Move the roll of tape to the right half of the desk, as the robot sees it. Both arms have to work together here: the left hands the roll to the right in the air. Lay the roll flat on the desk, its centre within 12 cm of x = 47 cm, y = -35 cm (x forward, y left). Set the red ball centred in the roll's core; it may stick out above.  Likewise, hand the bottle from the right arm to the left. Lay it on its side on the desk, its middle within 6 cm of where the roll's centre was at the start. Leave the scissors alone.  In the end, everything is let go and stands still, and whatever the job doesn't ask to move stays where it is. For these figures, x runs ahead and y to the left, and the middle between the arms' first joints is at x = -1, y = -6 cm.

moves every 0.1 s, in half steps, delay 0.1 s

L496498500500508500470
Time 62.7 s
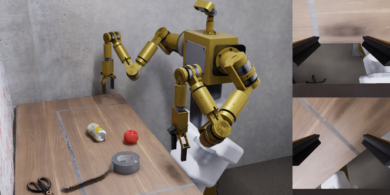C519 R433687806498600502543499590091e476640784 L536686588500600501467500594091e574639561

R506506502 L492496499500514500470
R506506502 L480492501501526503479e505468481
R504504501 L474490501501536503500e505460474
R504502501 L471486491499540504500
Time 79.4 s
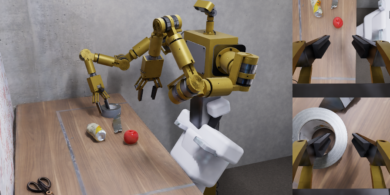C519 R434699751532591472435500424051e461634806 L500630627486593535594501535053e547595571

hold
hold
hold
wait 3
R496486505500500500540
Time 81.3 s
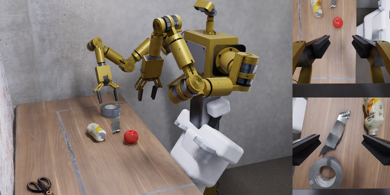C519 R446677723519590460411499455090e471634787 L500630627486593535594501535053e547595571

R574500387496526499500
R576500388496528499500
R576500388496528499500
R578500388496526499500
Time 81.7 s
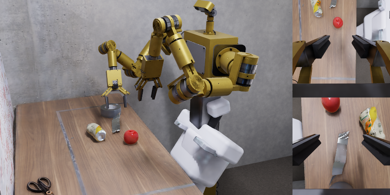C519 R459677700510589455403499477090e487638774 L500630627486593535594501535053e547595571

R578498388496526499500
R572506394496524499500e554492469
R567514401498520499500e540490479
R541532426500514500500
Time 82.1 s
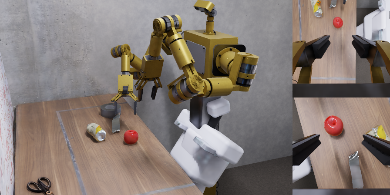C519 R472678678501588452400500498090e502638766 L500630627486593535594501535053e547595571

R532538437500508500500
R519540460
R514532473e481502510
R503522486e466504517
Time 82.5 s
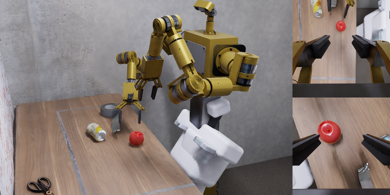C519 R478686666498588452400500504090e506637763 L500630627486593535594501535053e547595571

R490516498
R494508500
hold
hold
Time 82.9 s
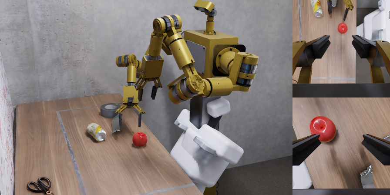C519 R477689665498588453400500504090e503637765 L500630627486593535594501535053e547595571

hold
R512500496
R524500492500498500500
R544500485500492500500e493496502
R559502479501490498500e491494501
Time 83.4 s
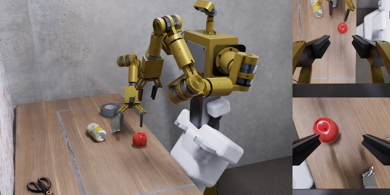C519 R482689664499588452400500503090e504637765 L500630627486593535594501535053e547595571

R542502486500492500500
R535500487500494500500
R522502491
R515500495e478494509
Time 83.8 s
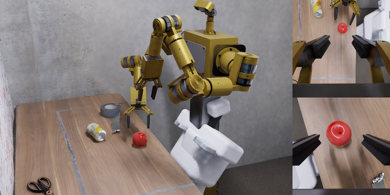C519 R490689661502588453400501498090e503636764 L500630627486593535594501535053e547595571

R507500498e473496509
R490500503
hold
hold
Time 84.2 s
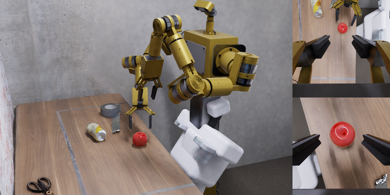C519 R492689661502588453400501497090e501635765 L500630627486593535594501535053e547595571

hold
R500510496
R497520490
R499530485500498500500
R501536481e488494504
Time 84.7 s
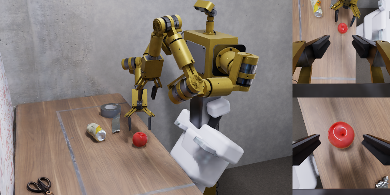C519 R491692659502588452400500497090e501635765 L500630627486593535594501535053e547595571

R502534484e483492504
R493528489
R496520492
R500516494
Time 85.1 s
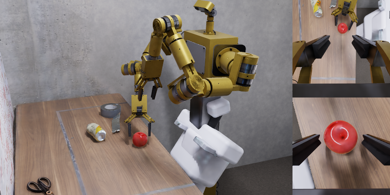C519 R491698656502588453400501497090e500634765 L500630627486593535594501535053e547595571

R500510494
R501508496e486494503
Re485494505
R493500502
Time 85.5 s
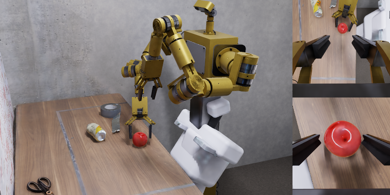C519 R492700655503588452400501496090e499633765 L500630627486593535594501535053e547595571

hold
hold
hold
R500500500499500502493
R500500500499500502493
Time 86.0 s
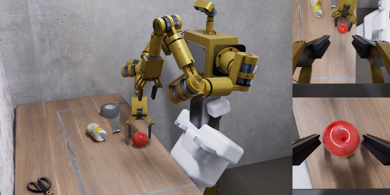C519 R491700655502588453400501496090e499632765 L500630627486593535594501535053e547595571

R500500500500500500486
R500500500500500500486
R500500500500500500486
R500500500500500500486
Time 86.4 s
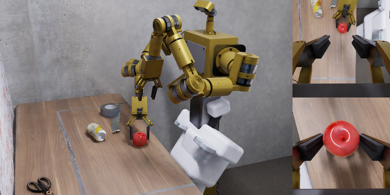C519 R491700654502588452400500496073e498632765 L500630627486593535594501535053e547595571

R500500500500500500486
R500500500500500500493
R500500500500500500493
R500500500500500500493
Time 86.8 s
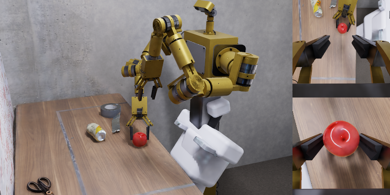C519 R491700654502588452400500496072e498632765 L500630627486593535594501535053e547595571

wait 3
R500484500
R500470500
R498444499
R497422501
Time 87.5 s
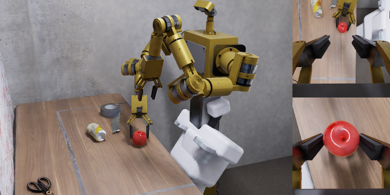C519 R491697655502588453400500497072e498631765 L500630627486593535594501535053e547595571

R490404515500502500490
R482396532500506500490e462462505
R462416563502512501490e445486527
R442440592503516503490
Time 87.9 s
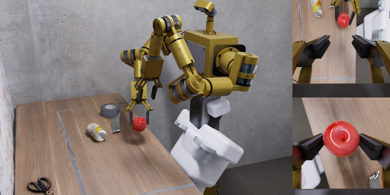C519 R490678661502589454400502500072e492625765 L500630627486593535594501535053e547595571

R434472608504518501490
R436494613504520500490
R435506617506520500490
R437506617506520500490
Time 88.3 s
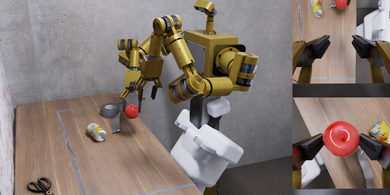C519 R478672683496590457401501513072e481629775 L500630627486593535594501535053e547595571

R437504617507522498490
R437506617505520498490e470534557
R437504617504520500490e472532558
R443508618505522498490
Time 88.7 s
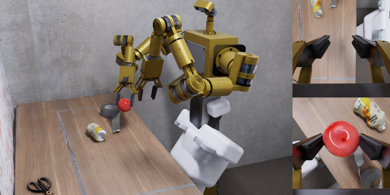C519 R466672707491592462404502527072e473635787 L500630627486593535594501535053e547595571

R439506618506520500490
R439504618506520500490
R439504618507522498490
R438504620507522498490
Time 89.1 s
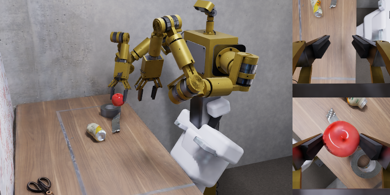C519 R455673731487594467409501541072e467638800 L500630627486593535594501535053e547595571

R443508613504520500490e463496593
R446510606504518500490e465494598
R453526591506516500490
R463538571504514500490
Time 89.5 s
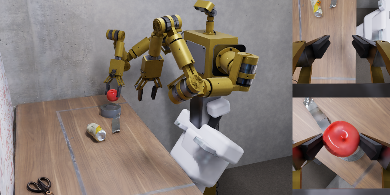C519 R444675753484595473415501553072e461639817 L500630627486593535594501535053e547595571

R482542542503506499490e497510565
R492542522e499504555
R494530515
R499518508
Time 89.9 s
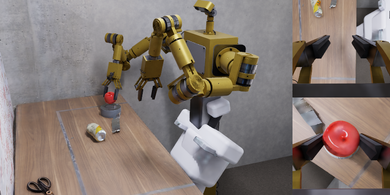C519 R440682760483595474417501556072e460641829 L500630627486593535594501535053e547595571

R499508502
Re495492507
Re494492504
hold
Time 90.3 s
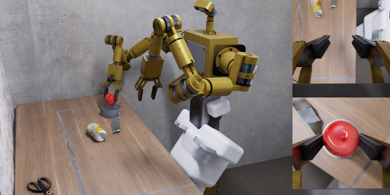C519 R441684761484595475417501556072e461642831 L500630627486593535594501535053e547595571

hold
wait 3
R501512498502502501490
R501526498
R503532499
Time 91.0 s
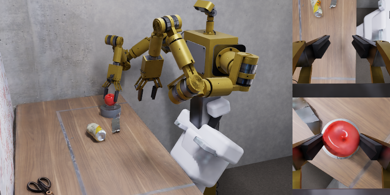C519 R440685761483595475418500557072e461642831 L500630627486593535594501535053e547595571

R502534501
R501528503e503504516
R503520503e501498515
R500514504
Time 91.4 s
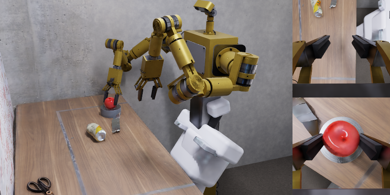C519 R440691760482595475418500557072e462644833 L500630627486593535594501535053e547595571

R499510502
R500508500
R500506500
hold
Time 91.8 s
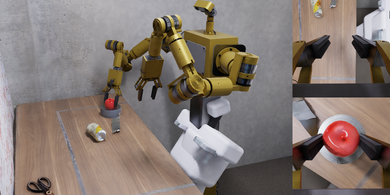C519 R440693760483595475418500557072e463645835 L500630627486593535594501535053e547595571

Re496492505
Re494492504
hold
hold
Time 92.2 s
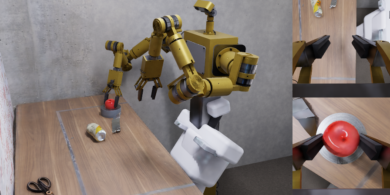C519 R441694761483595476418500557072e463645836 L500630627486593535594501535053e547595571

hold
R500500500500502500521
R499500502500502500521
R500500500500500500517
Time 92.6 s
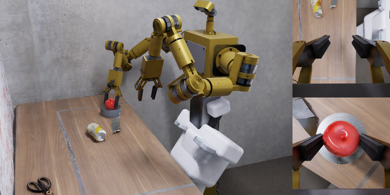C519 R441694761483595476418500557081e462645836 L500630627486593535594501535053e547595571

hold
hold
hold
hold
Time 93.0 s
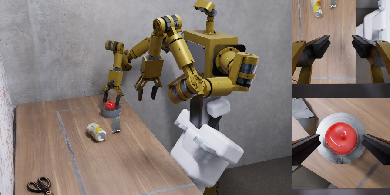C519 R441694761483595476418500557090e462644836 L500630627486593535594501535053e547595571

R500484500
R500468500
R497440497
R498420495
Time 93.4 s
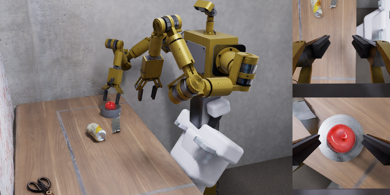C519 R441689761483596476418500557090e461642834 L500630627486593535594501535053e547595571

R488414459497482507500
R480418428497466514500
R477450402496452518500
R473482383494442521500e496476460
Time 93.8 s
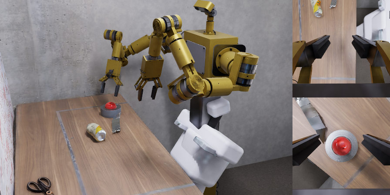C519 R438674752481594472409494542090e456633825 L500630627486593535594501535053e547595571

R476500382497442520500
R475502384497442520500
R476502382497442520500
R476504382497444520500
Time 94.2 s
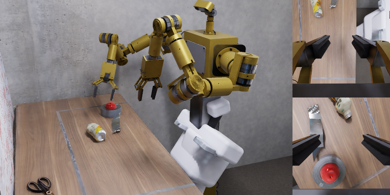C519 R432673727482590461402479498090e457629816 L500630627486593535594501535053e547595571

R479508385496448518500e516494440
R480512392496450516500e519494437
R488526408496464511500
R489536426497476507500
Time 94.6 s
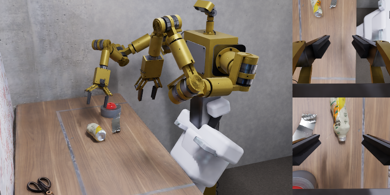C519 R426676704486587452414465463090e459627805 L500630627486593535594501535053e547595571

R495538451499486504500
R499532468
R500524483
R501516492
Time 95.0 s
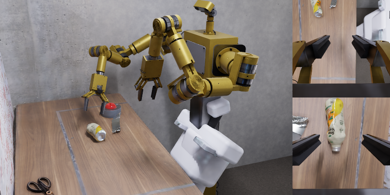C519 R424681694487585449418462457090e462627799 L500630627486593535594501535053e547595571

R500506496
hold
hold
hold
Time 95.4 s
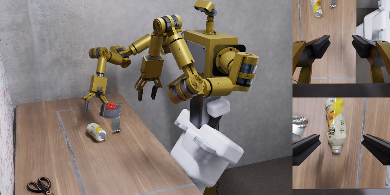C519 R424683693487585449418462457090e462628798 L500630627486593535594501535053e547595571

hold
R505510504503494499500
R510520508503490497500
R507536498504492495500
R503550486503494497500
R504548478
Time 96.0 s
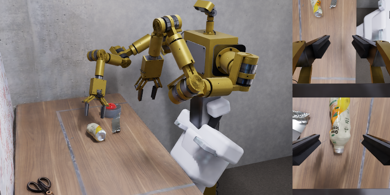C519 R425688693492587451420465451090e463628797 L500630627486593535594501535053e547595571

R502542477
R501534481
R502530484
R502522488
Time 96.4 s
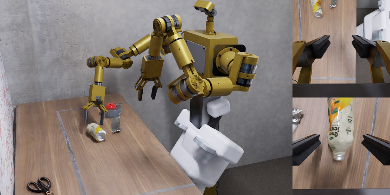C519 R424696689492587451421465450090e465628793 L500630627486593535594501535053e547595571

R504516491
R501512492
R502508494
R501504498
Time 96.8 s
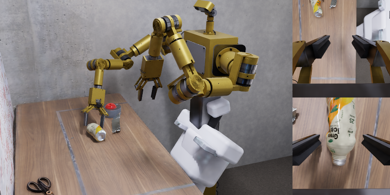C519 R425700688492587451421465450090e467628791 L500630627486593535594501535053e547595571

R500500500
hold
hold
R500500500500500500493
R500500500500500500493
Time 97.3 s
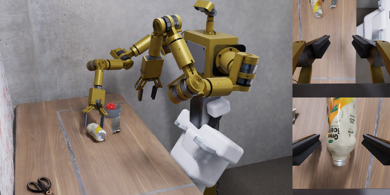C519 R425700687492587451421465450090e467628791 L500630627486593535594501535053e547595571

R500500500500500500486
R500500500500500500486
R500500500500500500486
R500500500500500500486
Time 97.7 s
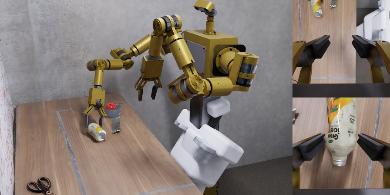C519 R425700687492587451421465450071e467628791 L500630627486593535594501535053e547595571

R500500500500500500486
R500500500500500500486
R500500500500500500486
R500500500500500500493
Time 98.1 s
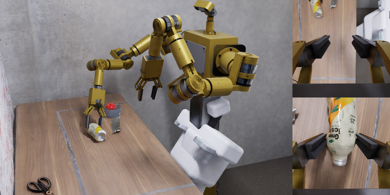C519 R425700687492587451421465450065e467628791 L500630627486593535594501535053e547595571

R500500500500500500493
R500500500500500500493
hold
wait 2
R501486498 L488504504502500501538
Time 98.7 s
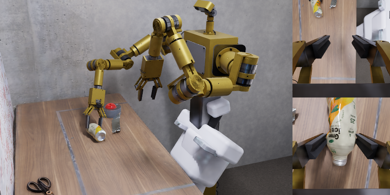C519 R425700687492587451421465450065e467628791 L500630627486593535594501535053e546595571

R503474497 L476508506501500503538
R507454494498502499490 L457518512499500502527
R506434489 L442524517499500502509
R513418477499504502490 L428530522499500502500
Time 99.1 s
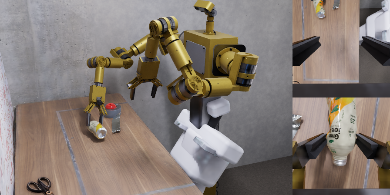C519 R426694687493587451419466451065e466626790 L493632628484592535594503535090e545596573

R523410468499506504490 L416534524499500504500
R539412448496508505490 L410538528497500503500
R549420437496512505490 L405540531497500503500
R561436429495510507490e541482441 L413544532499500504500
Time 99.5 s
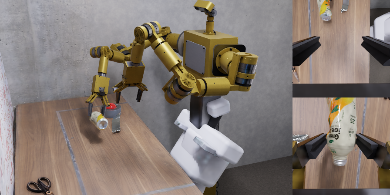C519 R431678680488586451417465458065e468620785 L475639632481592534594507535090e539596581

R561452427495510507490e551486438 L424548531
R561470433496510505490 L445552528497500501500
R554482441498508506490 L460552528
R543488454499506504490 L478546519
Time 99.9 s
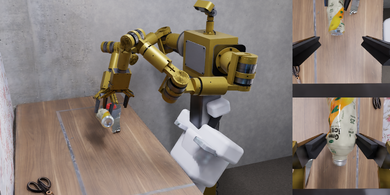C519 R442669667480585450415460466065e476616774 L460649638479592533593509535090e535597590

R534490466499504502490 L491538514
R520494480 L495524509
R513496488 L498514506
R505498493 L499506502
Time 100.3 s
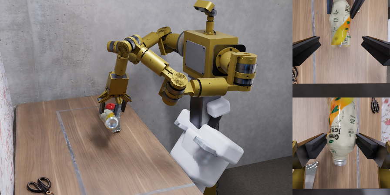C519 R448668661478584451414459469065e481614769 L458655641479592533593509535090e533600593

hold
hold
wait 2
L496512505
L495524509
